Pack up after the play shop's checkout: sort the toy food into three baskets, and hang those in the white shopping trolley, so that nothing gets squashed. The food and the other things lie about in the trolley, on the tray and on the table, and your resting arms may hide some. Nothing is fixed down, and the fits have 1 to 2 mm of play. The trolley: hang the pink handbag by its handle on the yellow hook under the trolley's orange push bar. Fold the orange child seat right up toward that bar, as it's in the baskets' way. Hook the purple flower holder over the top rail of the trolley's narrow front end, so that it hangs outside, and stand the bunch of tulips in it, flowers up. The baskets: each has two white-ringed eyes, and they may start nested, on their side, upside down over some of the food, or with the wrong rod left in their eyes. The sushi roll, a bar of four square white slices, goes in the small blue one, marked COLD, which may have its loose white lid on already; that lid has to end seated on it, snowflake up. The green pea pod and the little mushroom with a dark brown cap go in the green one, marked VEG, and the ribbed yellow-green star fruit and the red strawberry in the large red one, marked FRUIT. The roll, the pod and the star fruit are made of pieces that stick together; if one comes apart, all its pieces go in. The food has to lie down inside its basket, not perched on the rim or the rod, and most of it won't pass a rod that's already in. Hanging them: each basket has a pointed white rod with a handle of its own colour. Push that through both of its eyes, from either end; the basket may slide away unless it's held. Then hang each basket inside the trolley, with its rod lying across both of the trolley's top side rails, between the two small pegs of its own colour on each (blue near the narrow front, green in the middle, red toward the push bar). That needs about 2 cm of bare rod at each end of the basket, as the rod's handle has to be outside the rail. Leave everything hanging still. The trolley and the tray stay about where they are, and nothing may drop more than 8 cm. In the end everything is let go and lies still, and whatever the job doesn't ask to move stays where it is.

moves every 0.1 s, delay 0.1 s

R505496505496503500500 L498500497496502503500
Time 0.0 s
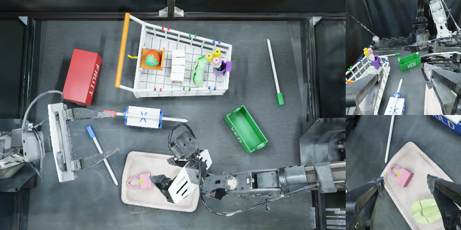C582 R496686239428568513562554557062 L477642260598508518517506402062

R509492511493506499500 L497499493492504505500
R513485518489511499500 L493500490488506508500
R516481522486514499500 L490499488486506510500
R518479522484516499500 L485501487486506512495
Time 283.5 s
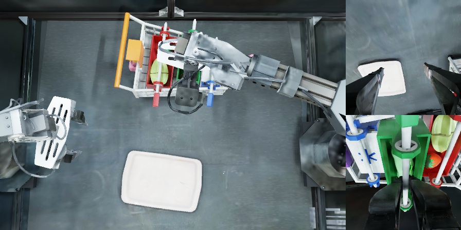C582 R516673311503597525401500513005 L449676259518598497521499598061

R498520497
R499517497
R499515497
R499513497
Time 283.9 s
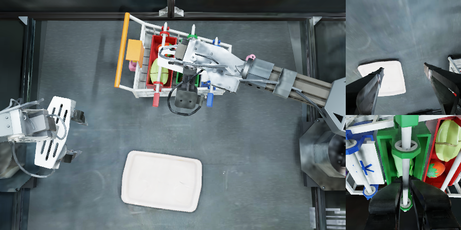C582 R516680311503597525401500513005 L449676259518598497521499598061

R498512497
R498509497
R499507497
R499505496
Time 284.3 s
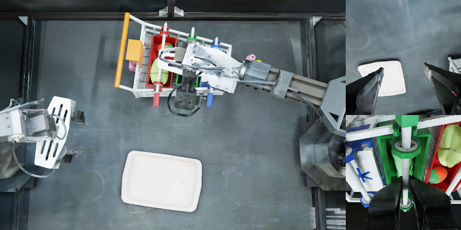C582 R516684311503597525401500513005 L449676259518598497521499598061

R499504497
R500503498500499500520
R500502499499500500520
R501501499499500500515
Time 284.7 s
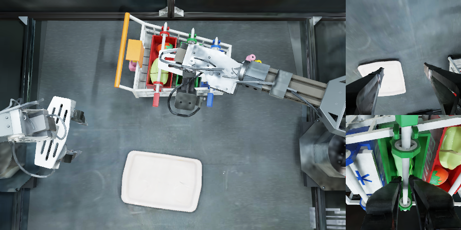C582 R516685311503597525401500513015 L449676259518598497521499598061

hold
R497482495500499501500
R495464491501499503500
R496452486501499503500
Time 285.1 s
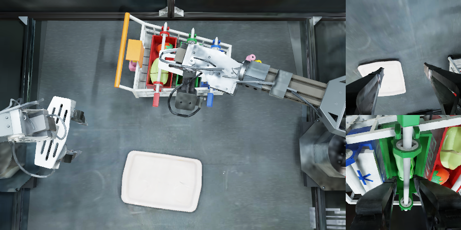C582 R517685311504597525401501513023 L449676259518598497521499598061

R497446481501499504500
R507461473499497503510
R517477469498495502510
R517489473498495501506
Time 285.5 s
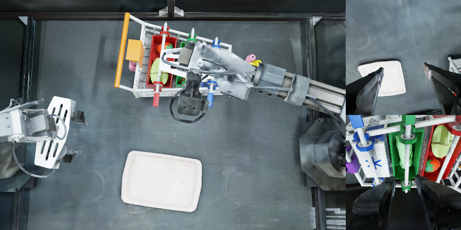C582 R518670305502597525401499512030 L449676259518598497521499598061

R520495472498495500513
R522497469497495500513
R525497466497494501507
R526498465497494501513
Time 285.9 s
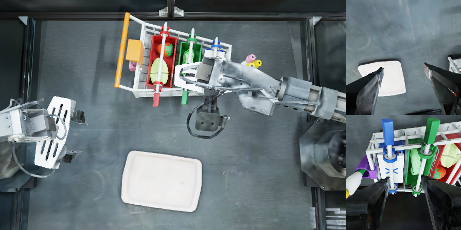C582 R526669295501597523400500507044 L449676259518598497521499598061

R527498465497494501513
R527499464497495500507
R517500475498496500500
R517501475498496500505
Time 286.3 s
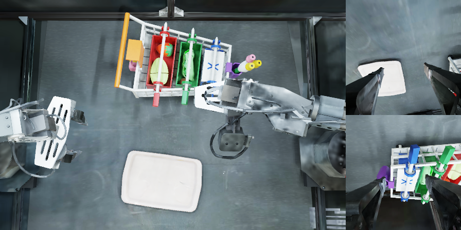C582 R535668285499598520400499501057 L449676259518598497521499598061

R522501472498496500505
R525500468497496500500
R517501476498496500500
R516503479498497499500
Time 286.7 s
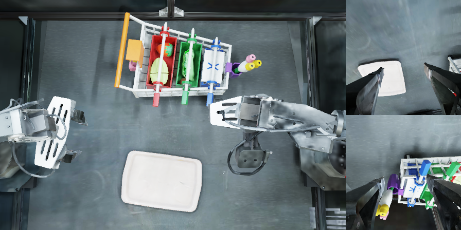C582 R542667276498598518400499497061 L449676259518598497521499598061

R517504480498498499500
R516503479497497499500
R514504482498497499500
R512504485498498499500
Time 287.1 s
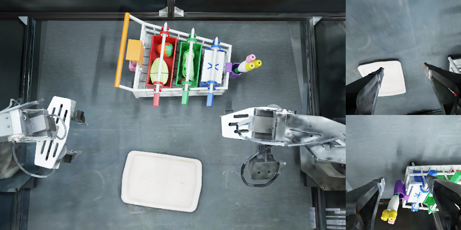C582 R547667270497599517400498494061 L449676259518598497521499598061

R509504488
R507504490
R507504490498499498500
R507504490498498498500
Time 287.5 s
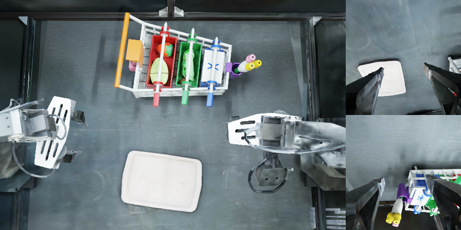C582 R550668267497599516400498493061 L449676259518598497521499598061

R507504490
R507505490
R505504492
R503504494
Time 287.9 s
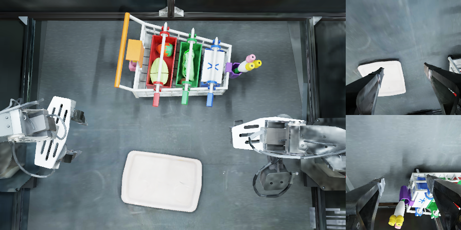C582 R552668265498599515400499492061 L449676259518598497521499598061

R501503496
R501503496
R501504496
R501503497
R501503498
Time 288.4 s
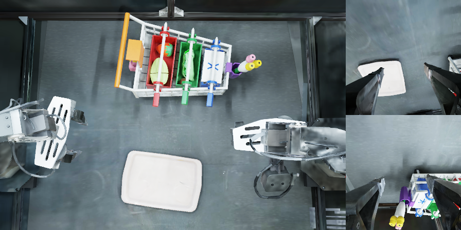C582 R553668264498599515400499492061 L449676259518598497521499598061

R500503499
R500503499
hold
hold
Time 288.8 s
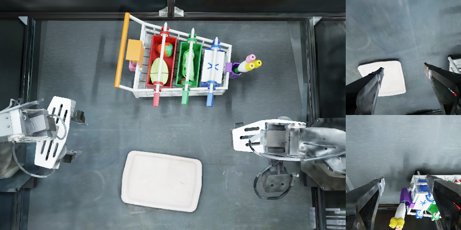C582 R553669264498599514400500492061 L449676259518598497521499598061

hold
hold
hold
hold
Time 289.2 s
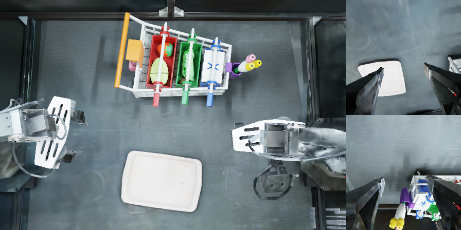C582 R553669264499599514400500492061 L449676259518598497521499598061

hold
hold
hold
hold
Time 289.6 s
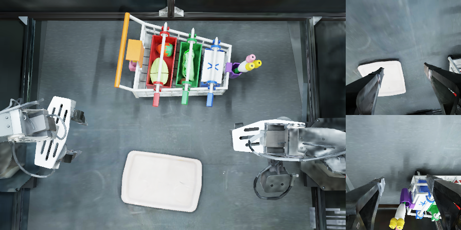C582 R553669264499599514400500492061 L449676259518598497521499598061

hold
hold
hold
hold
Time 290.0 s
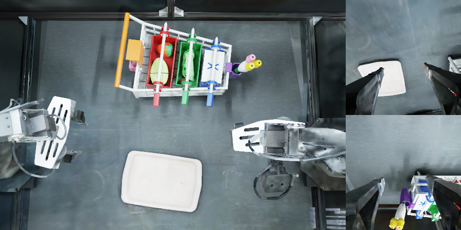C582 R553669264499599514400500492061 L449676259518598497521499598061

done
